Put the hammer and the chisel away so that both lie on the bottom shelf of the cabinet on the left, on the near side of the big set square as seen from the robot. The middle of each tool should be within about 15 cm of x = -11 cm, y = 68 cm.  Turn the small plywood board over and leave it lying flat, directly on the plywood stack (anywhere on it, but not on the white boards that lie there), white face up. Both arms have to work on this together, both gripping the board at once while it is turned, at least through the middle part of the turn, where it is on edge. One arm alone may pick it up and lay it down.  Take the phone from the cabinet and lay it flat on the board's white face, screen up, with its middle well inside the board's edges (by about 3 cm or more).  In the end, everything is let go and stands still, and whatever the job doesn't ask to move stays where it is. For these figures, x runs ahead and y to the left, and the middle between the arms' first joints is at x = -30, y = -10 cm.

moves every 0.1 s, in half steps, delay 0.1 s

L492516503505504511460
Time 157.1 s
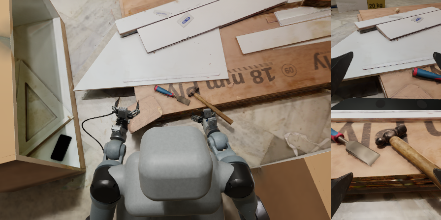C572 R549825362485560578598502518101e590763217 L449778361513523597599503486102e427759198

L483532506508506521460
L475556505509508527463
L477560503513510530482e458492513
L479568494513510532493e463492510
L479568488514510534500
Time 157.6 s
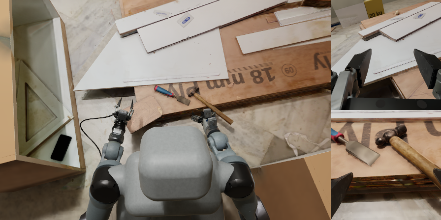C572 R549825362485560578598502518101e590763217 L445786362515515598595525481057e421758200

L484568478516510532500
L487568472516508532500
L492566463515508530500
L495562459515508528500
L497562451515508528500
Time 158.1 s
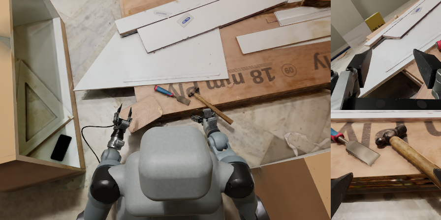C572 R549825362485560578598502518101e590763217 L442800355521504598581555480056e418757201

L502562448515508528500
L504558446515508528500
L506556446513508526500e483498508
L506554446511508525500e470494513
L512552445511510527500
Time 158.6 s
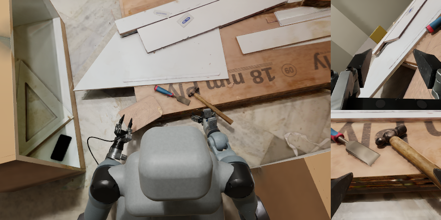C572 R549825362485560578598502518101e590763217 L443812343528495596563576485056e418757201

L514552445511508525500
L514552447509506525500e478500514
L516552449509506527500e470496517
L520552450509510531500
L519556456507508531500
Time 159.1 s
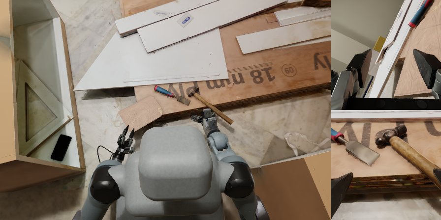C572 R549825362485560578598502518101e590763217 L448824329537493593540591491056e413757204

L514556463506504533500
L508536481504502519500
L507534493504502517500
L508536499507502523500
L508538497505500523500
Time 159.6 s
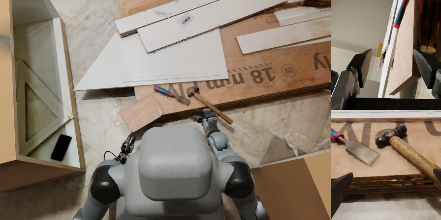C572 R549825362485560578598502518101e590763217 L451834323541497591518598495056e415759206

L506530503504500517500
L503522508505500513500
L503518512503498510500
L503516508503498508500
L503516506503500508500
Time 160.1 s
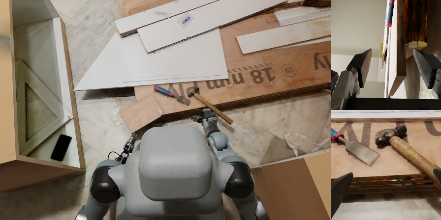C572 R549825362485560578598502518101e590763217 L452840325541499591505600499056e417763210

L501514508503500508500
L501514508501500508500
L504510504
L502506502
hold
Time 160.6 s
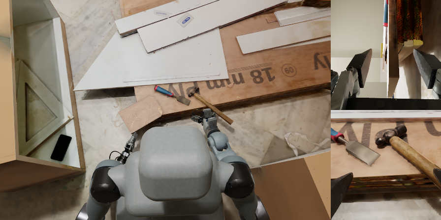C572 R549825362485560578598502518101e590763217 L452843326541500591499600500056e418765212

hold
hold
R505484507503500510460 L513504528
R509468513506498521460 L524504555
R517470512506500517463 L522496555
R515472512506500515483 L516496540
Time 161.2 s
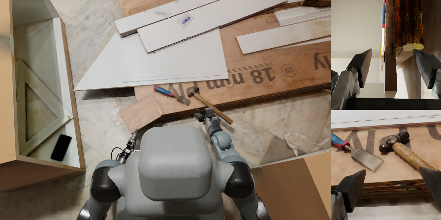C572 R550821363479557580598510519067e592762216 L455844332541501591499600500056e420767215

R507470511508498519494e518488498 L516500536
R510468515512498519500e518490498 L515498528502500500460
R509474513514498518500 L508498517502500500460
R503478510514496518500 L502502504500500500460
R501480510516496518500 L500500502500500500474
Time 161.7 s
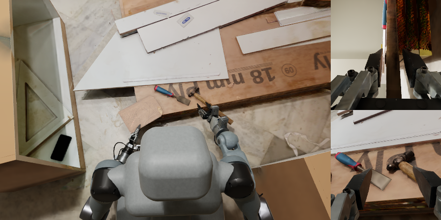C572 R550812367468543584594525523056e594761216 L458844339541500591498600501020e421769218

R501482512518498516500 L500498500500500500486
R499484512516498516500 L500494500500500500487
R495484511517496514500 L502474504500500500487
R497484512517498510500 L503454506
R497490510515498510500 L510434517500502498490
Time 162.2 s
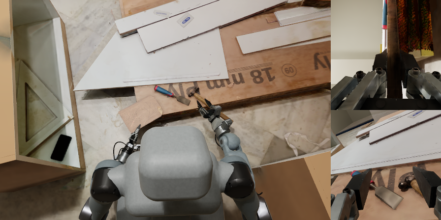C572 R549806370460524588589533531056e593762216 L458842339541502591498600499014e420768217

R493490507513498510500 L515420528503502494490
R493492505511498507500 L520414536503504492490
R491492505509498505500 L522420539503504494490e476486495
R493492507509498505500 L523422543503504494490
R491490507511496505500 L529422546501504492490
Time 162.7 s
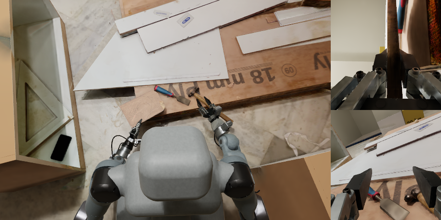C572 R547802371457511590586535537056e590764218 L462829345543503590500600496014e416764213

R491492505511496505500 L531426544501506492490
R493494505511498505500 L525422543501506492490
R491492505513498506500 L523422545501506494490
R491492505512496503500 L525420545501506494490
R491492507512496503500 L525420545501508492490
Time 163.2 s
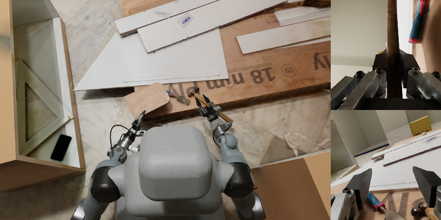C572 R545799373454499589584533544056e588767221 L468815355547505588505600492014e413763214

R491488507514496504500 L527420545501508492490
R491490505514496504500 L525420545501508494490
R491490505514496504500 L526420541499510494490
R491488507514496502500 L524420541498510496490
R491488507514496502500 L526418541498510496490
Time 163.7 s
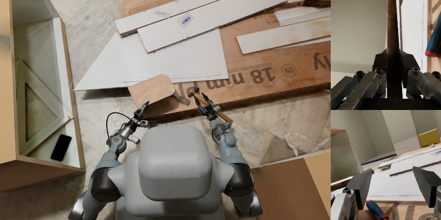C572 R543795374451487586581529551056e587769226 L474802364554508584508599485014e410764219

R491486507516496502500 L528416539499510494490
R489486507516494500500 L526414539499512494490
R491484507516494500500 L526416539496514496490e472502551
R493482507518494498500 L524416539496514498490e471502557
R491482505518492498500 L526416535496516498490
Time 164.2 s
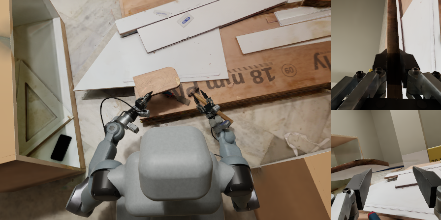C572 R540790375447474580578521559056e585772233 L480787373562513577509597477014e406766230

R493480505519492496500 L527416531496516498490
R493480507519492494500e484514532 L525418531496516498490
R495476507521492492500e480514534 L527416531496518498490
R499470510523494493500 L527416531494522499490
R501466508523492489500 L527414531494524501490
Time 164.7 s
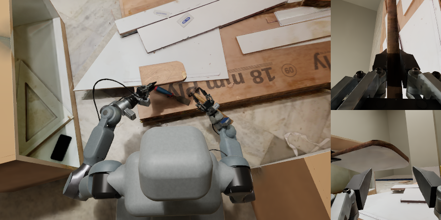C572 R538784375439463570574505567056e583775241 L486772380573519566506594467014e401765247

R501464508526492485500 L522416533494524501490
R505458509528492481500e491508541 L521418529494526503490
R503456506527492479500e490508539 L519420526491526505490
R511452509527496479500 L515424524493526505490
R509450507527494477500 L514428522494526503490
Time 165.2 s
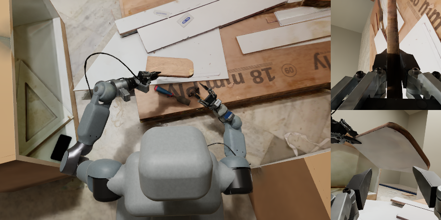C572 R537774376428459556567478571056e583776250 L492755386585528545494590456014e396759272

R509446505527496473500 L510436519493528505490
R510444503527498471500e505498523 L510438517493528505490
R514442504528500469500e494502517 L510440515493528505490
R515440506527504471500 L509444511495526506490
R518440504528506469500 L507448509495526506490
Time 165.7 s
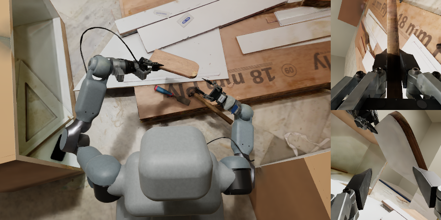C572 R540763377417468545555447564056e586775256 L495743387591536519476585453014e397748295

R516440502526508469500 L505452507495526506490e498424572
R518438502526510469500 L505454507497524506490e495418566
R518440500526510469500 L499460506497524510490
R512460499516506482500 L501472506498514504490
R504478498507502495500 L505480509e501480512
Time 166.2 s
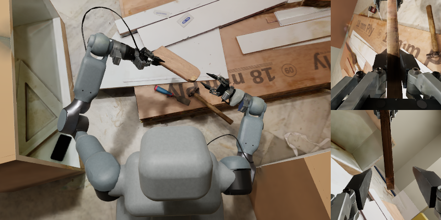C572 R544751377413482546541422548056e586775258 L496734387590544496459580456014e399734311

L500490504e492490499
L502488500
L502484502
L502486502
L502488502
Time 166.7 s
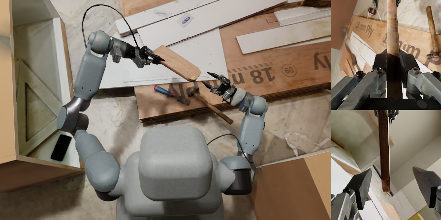C572 R544750377413482546541421546056e585776258 L496734388590543495459580456014e399732313

L502492500
L500496500
hold
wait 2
R481500510
R462498518
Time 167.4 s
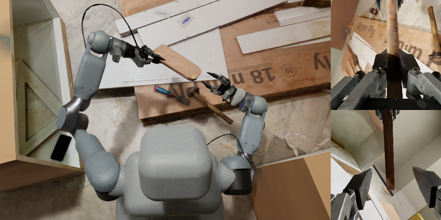C572 R544750378413482546540421546056e585776258 L496733388590543496460580456014e399731313

R451488523e501500512 Le478474498
R451484523e509496511 Le474466497
R460492516 L498506500
R468492513 L502504498
R483492508500500502460
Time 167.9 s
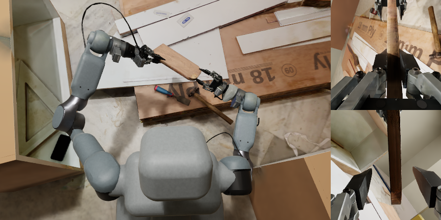C572 R534749382413483546540421546056e583776261 L496732388590543496460581457014e396728312

R489492505502500502460 Le476466497
R496496504502500500460e512496501 Le478468498
R498498502500500500475e514496502
R498502498498498500487 L500502498
R498504496498498502487 L500502496498500502490
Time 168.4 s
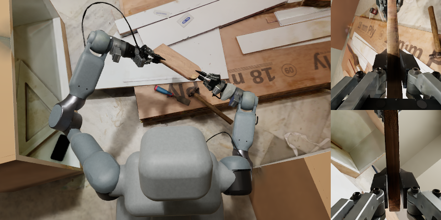C572 R532748383413482546541421546014e583776261 L496732388590543496460581456014e394724312

R494510485491498507487 L499504488489498507490
R491516475485498510490 L500506482483498510490e484462502
R488522460476496515490 L499508472476498515490e481450506
R485524452472496519490 L498508468471496521490
R482528446467496520490 L496512463469496523490
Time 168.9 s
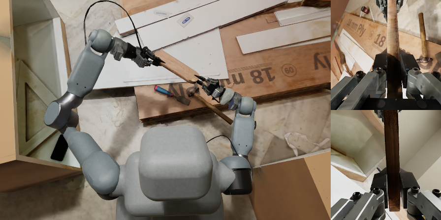C572 R531752377414480547547433557014e583776254 L496733384586550491454570445014e392718313

R480530445467494520490 L496516463467494520490
R482530444467492520490e513486435 L496518463467494520490e487446507
R480530443467492520490e519482436 L494518461467492520490e487438505
R478528443466492518490 L492522463467492522490
R478530441466490518490 L490526463467490520490
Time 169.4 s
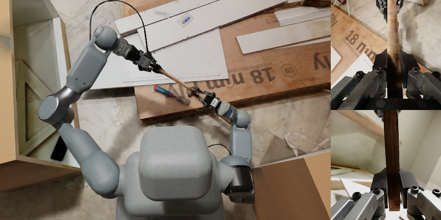C572 R526759364415479549553462576014e584774238 L495737374577560479447541425014e391709315

R480528441466490518490 L490528463467490520490
R478528441466490518490 L488530462466490520490e494456501
R478528441466490518490e524472450 L486530462466490518490e494450501
R476528441466488518490e527470455 L482534462466488520490
R477528439466488516490 L482538460466488518490
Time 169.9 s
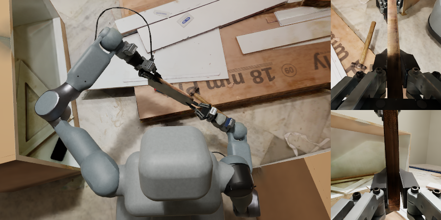C572 R522766349415479548550496587014e586769225 L494742364569564466450507414014e391702316

R477528439466488516490 L480538460466488518490
R475528439466486516490 L479540457466488518490e494462497
R475528439466486516490 L477542457466488518490
R473528437466486516490 L473544455466486518490
R473528435464486514490e524468468 L471546452464486518490
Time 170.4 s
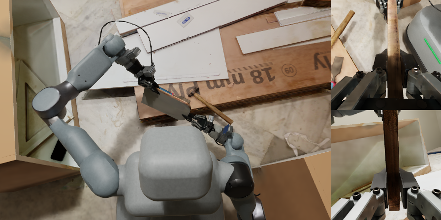C572 R517773335413481545538530587014e588763215 L490750353564561453461474412014e390695316

R473528437464486514490e529468473 L471548450464488516490e494478495
R473528437464486514490 L469550450464488516490
R471528434464486512490 L466552448464488516490
R471528434464486512490 L466552446464488514490
R475524441469488511490 L465546450468488513490
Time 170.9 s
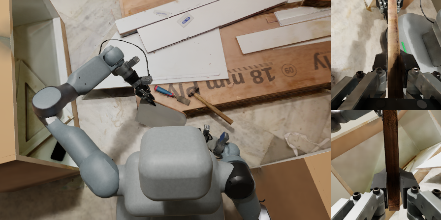C572 R511780319410484541524560577014e592757208 L485761341563552442475443422014e389693315

R479518451475490509490 L469540458473490511490
R482514462479492508490e519482494 L474534465479492508490e500490500
R491508477487496505490e518488500 L482522480487496505490
R492506481492496503490 L484518482489496505490
R492506481490496503490 L484518482489496505490
